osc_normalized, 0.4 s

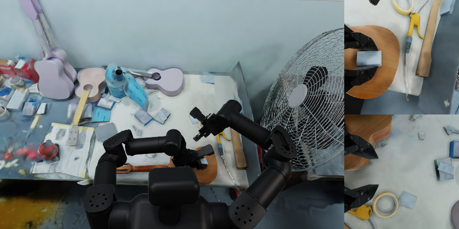R 465 -161 118, 17 20 -97, 77 -64 0, 65. L 306 -177 93, 18 -50 -85, -95 -33 -1, 40. Camera -44 1 1249, 49 0 -87, 3 -100 1

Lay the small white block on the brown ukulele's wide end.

[0.000, 0.000, 0.000, 0.000, 0.000, 0.000, -0.21, -0.003, -0.013, -0.045, 0.000, 0.000, 0.000, 0.48]
